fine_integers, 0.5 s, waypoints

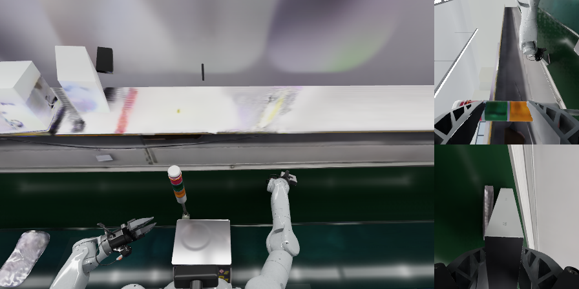R 662 -536 90, 59 -52 -62, 58 -26 77, 22. L 284 207 388, 48 -88 0, 0 0 -100, 48. Camera -56 -52 1235, 67 -2 -74, -2 -100 1
66154,-53629,9041,19593,11287,3600,2190,28436,20654,38806,-4950,19401,-19405,4751

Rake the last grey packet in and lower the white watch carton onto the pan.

63845,-52715,11112,21184,12671,2085,0,28433,20653,38830,-4944,19403,-19396,4880
